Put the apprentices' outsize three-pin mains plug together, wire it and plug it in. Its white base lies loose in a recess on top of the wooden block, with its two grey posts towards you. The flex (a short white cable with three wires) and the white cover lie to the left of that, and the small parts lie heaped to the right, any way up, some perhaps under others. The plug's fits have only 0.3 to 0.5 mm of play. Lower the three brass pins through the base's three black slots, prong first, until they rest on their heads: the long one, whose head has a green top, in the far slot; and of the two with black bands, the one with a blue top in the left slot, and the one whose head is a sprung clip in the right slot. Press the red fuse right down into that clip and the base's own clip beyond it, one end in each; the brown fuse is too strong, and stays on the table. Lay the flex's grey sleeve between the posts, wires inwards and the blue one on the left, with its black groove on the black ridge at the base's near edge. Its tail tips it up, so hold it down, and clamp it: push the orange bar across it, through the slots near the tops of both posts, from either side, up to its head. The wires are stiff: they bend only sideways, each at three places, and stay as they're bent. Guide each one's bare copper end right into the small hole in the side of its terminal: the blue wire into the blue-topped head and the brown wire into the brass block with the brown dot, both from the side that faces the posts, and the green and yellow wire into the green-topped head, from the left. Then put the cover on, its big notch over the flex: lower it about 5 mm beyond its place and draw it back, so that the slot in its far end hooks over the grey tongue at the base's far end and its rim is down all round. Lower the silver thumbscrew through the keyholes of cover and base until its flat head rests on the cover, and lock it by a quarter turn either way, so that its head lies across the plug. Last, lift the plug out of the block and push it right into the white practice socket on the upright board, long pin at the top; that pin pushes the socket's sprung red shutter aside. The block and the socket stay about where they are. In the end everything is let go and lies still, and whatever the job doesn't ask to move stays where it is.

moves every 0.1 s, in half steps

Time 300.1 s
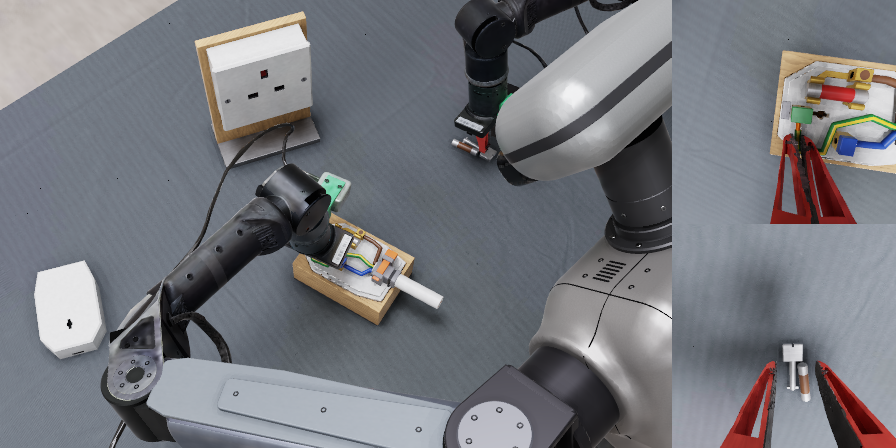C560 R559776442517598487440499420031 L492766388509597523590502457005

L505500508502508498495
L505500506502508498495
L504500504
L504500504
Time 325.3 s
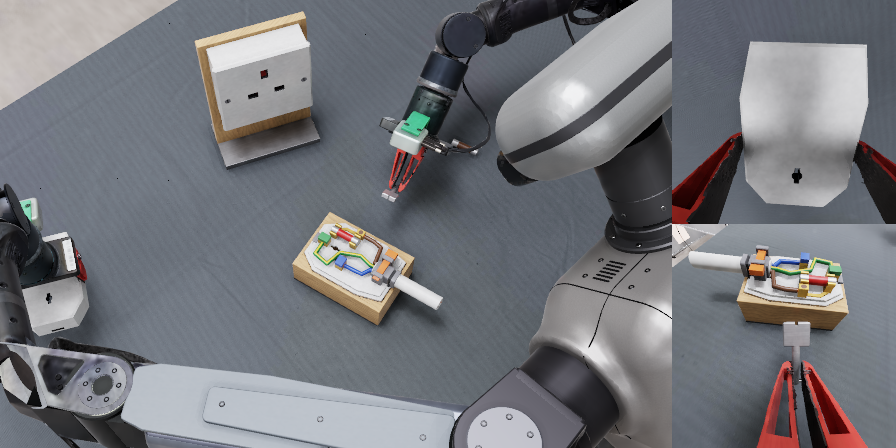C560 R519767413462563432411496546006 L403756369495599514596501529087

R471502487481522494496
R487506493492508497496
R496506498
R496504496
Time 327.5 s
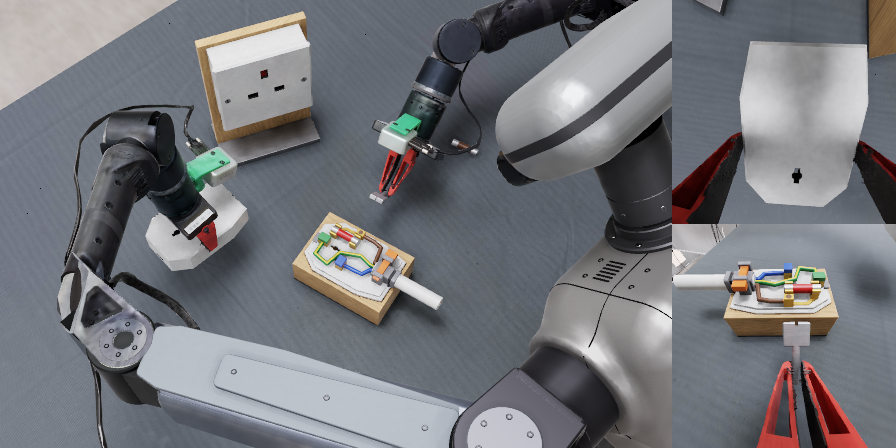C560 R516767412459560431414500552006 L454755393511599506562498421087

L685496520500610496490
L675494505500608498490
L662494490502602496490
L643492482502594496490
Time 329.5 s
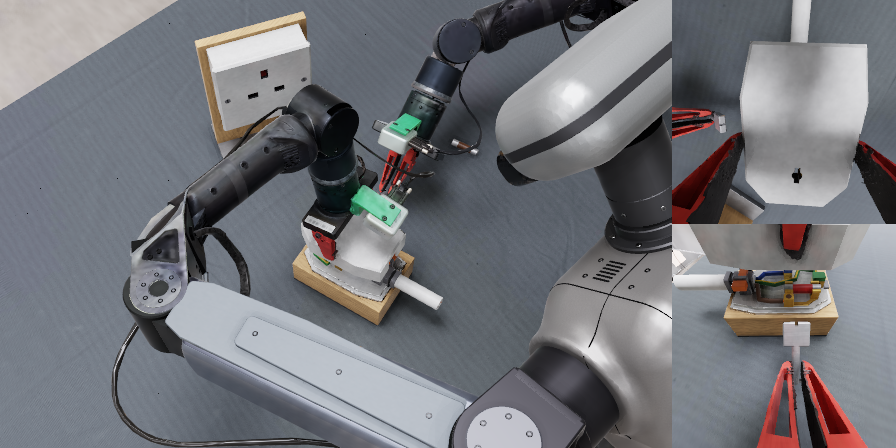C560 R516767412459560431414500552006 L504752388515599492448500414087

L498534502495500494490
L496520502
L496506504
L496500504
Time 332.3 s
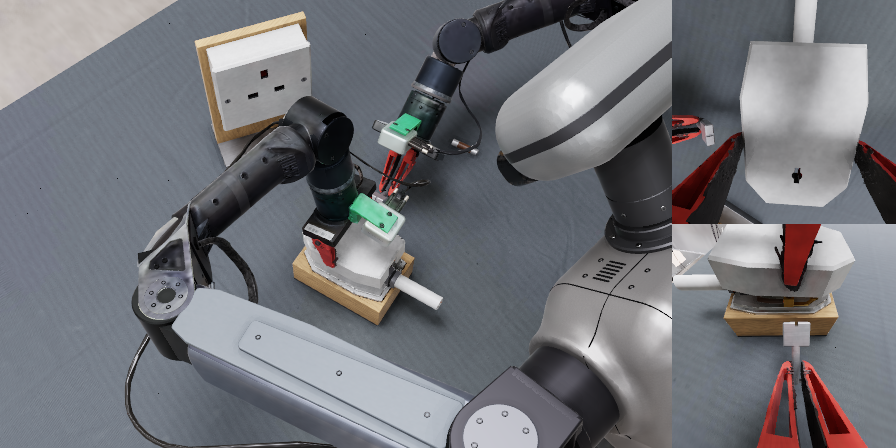C560 R516767412459560431414500552006 L504759389517598491449501414087

L500510498
L502510498498500498490
L502508498
L502508496
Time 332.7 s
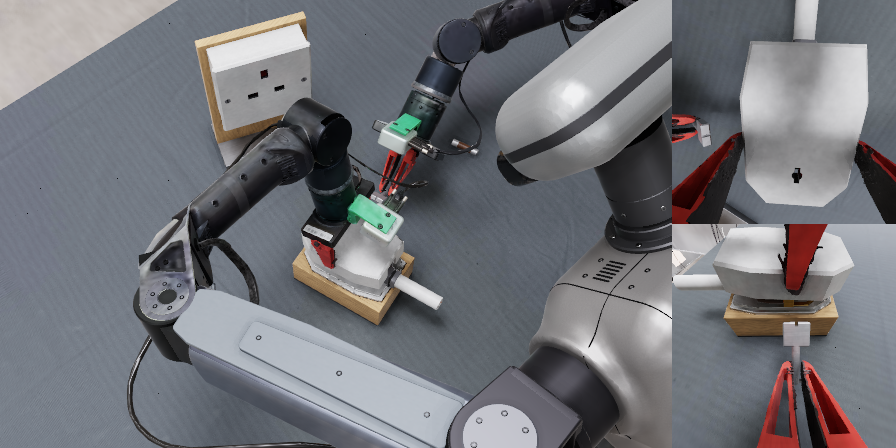C560 R516767412459560431414500552006 L503760389517598490449500414087

L502508496
L502510496
L500510498
L500510498
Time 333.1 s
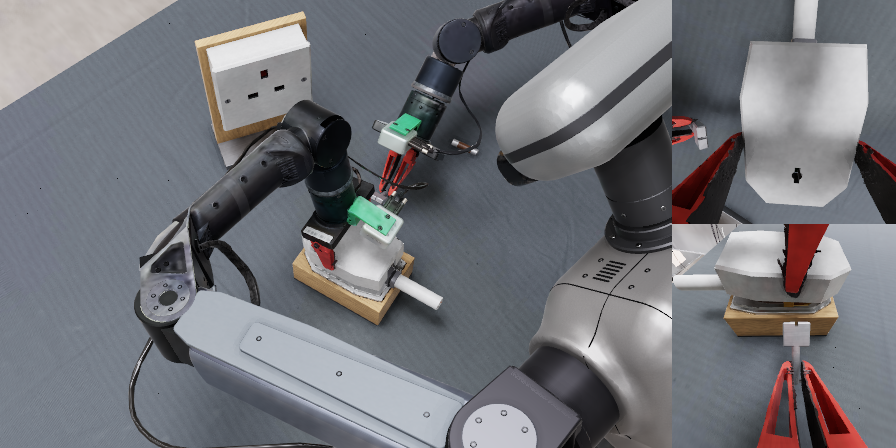C560 R516767412459560431414500552006 L503761389517598490449500414087

L500508498
L502508498
L502506498
L502506498
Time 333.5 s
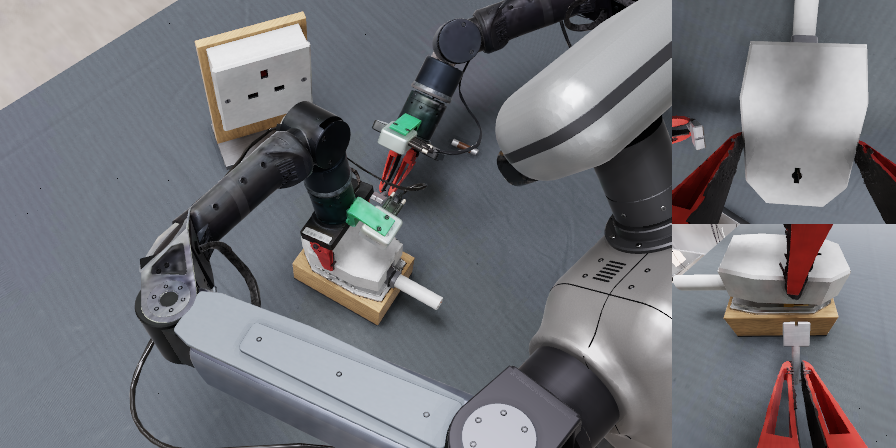C560 R516767412459560431414500552006 L503761389518598490449500414087

L504504498
L504504498
L502502498
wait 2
L500502498
L498502498
L498504498
L496504500
L494502501
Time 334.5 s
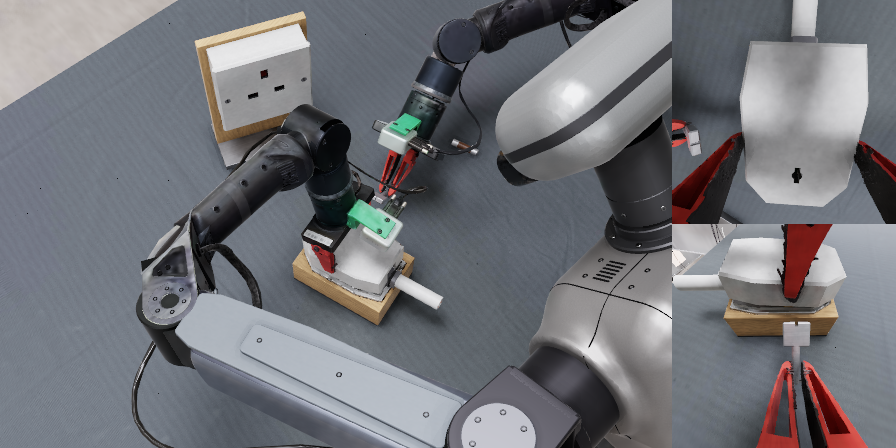C560 R516767412459560431414500552006 L504762389518598490448500414087

L496502500
L498502500
L498502500
L498504500
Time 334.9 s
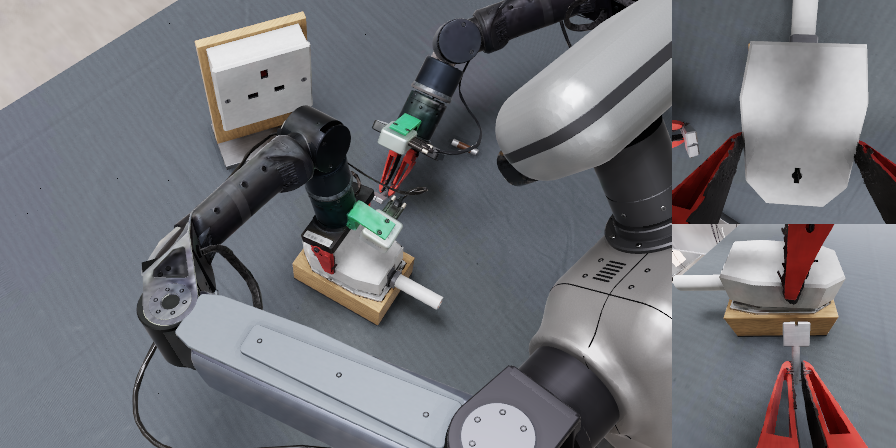C560 R516767412459560431414500552006 L504763389518598490448500414087

L498504500
hold
L498502502
L498502502
L498502502
L498504502
L498506502
L498508502
L500500500
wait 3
L500500500
L500500498
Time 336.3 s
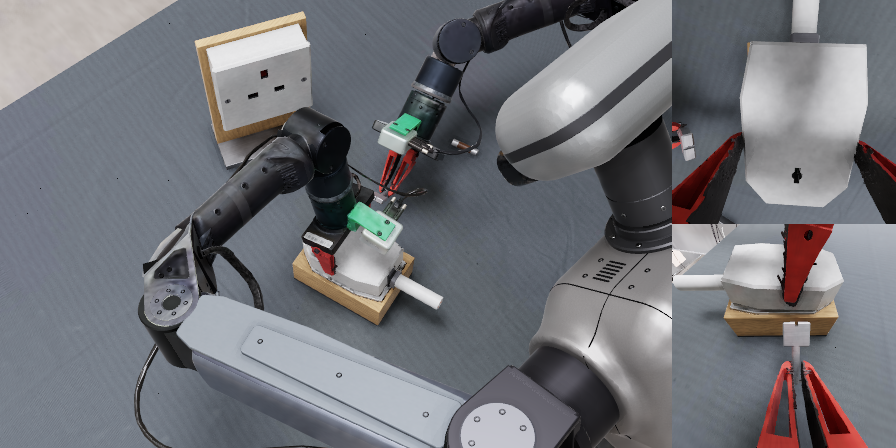C560 R516767412459560431414500552006 L504764389518598489449500414087

L500502496
L502500496500498500490
L506500495
L506500495
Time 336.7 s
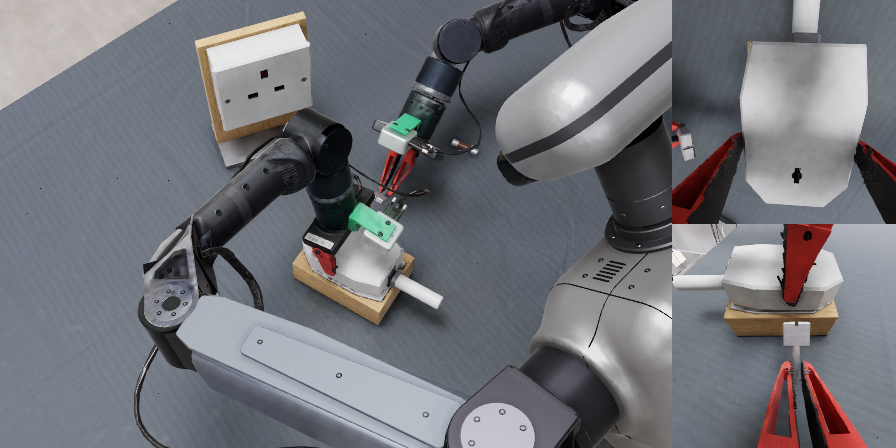C560 R516767412459560431414500552006 L504764389517598490449500414087

L508500495
L507500493498498498490
L506500495
L506500495
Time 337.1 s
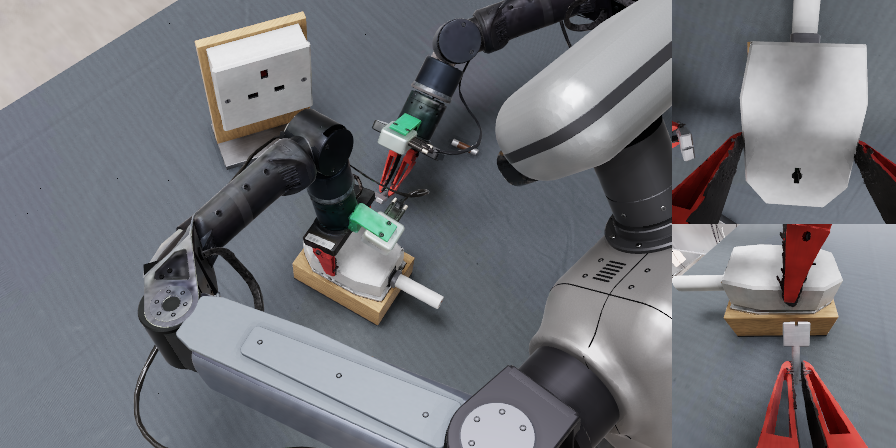C560 R516767412459560431414500552006 L504764389517598490450500414087

L504502496500500500490
L503504494
L504504496500500502490
L504506496
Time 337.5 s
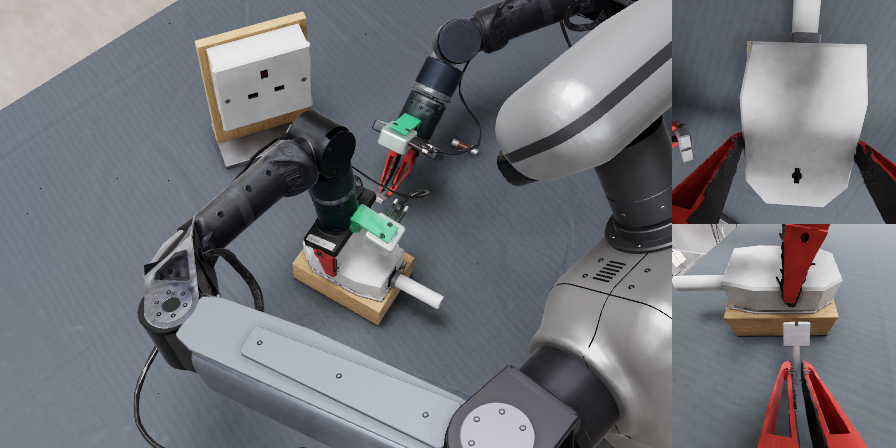C560 R516767412459560431414500552006 L504764388516598491450500413087

L504506496500500504490
L502508496
L504510498500500504490
L504510498
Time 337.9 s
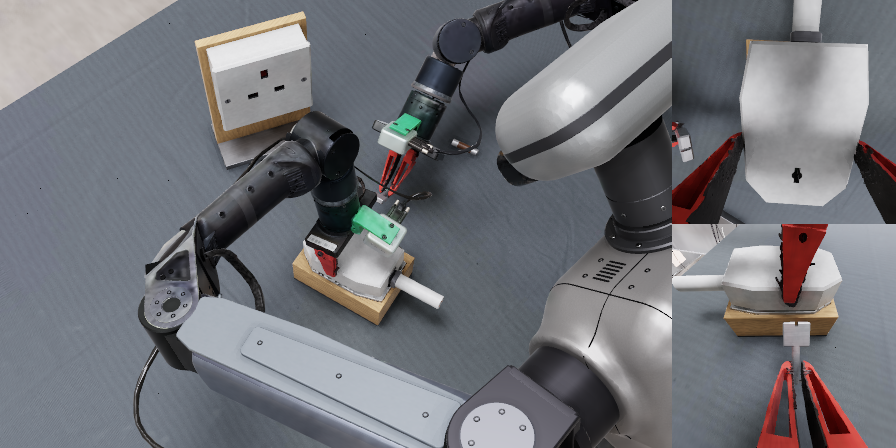C560 R516767412459560431414500552006 L504764388514599492450500413087

L504512498502500504490
L504512498
L504512498
L504512498
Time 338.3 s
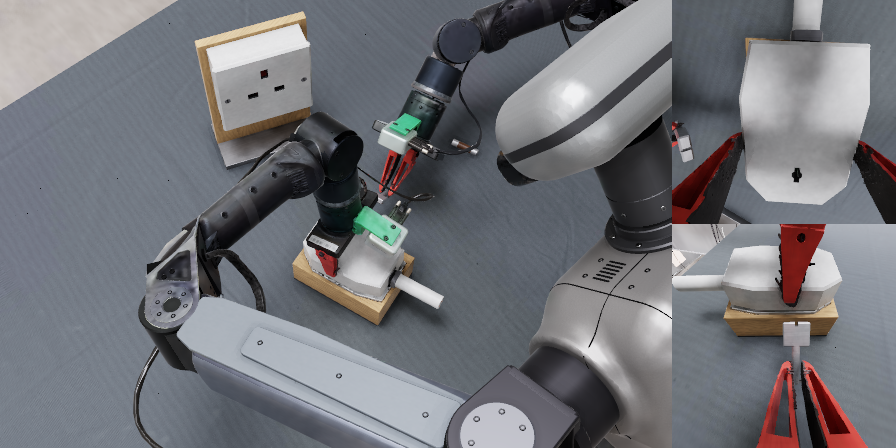C560 R516767412459560431414500552006 L504764388512599493450500413087

L504512498
L504512498
L504512498
L504512498
L504512498
L506512497
L506510495498502498490
L508510495
L510510495
L512508495
L512508495
L514506495498500496490
L513506493
L514506495
L514506495
L514506495
L514506495
L514506495
L512506495
L512506495
L512506495
L512506495
L512504495
L512504495496502496490
L511504493495502494490
L511502493495502494490
L508498495
L506498495
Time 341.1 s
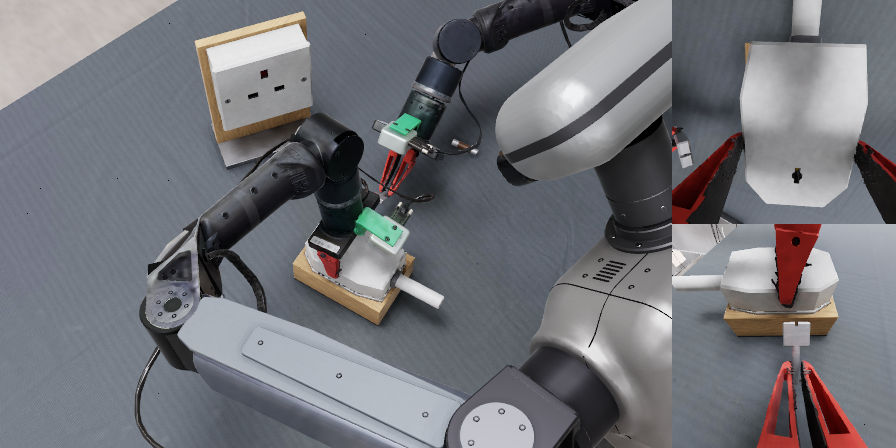C560 R516767412459560431414500552006 L505765388513599492450499413087

L506500495
L504500498
L504500498
L504498498
L506498495
L506500495
L504500498
L504500498
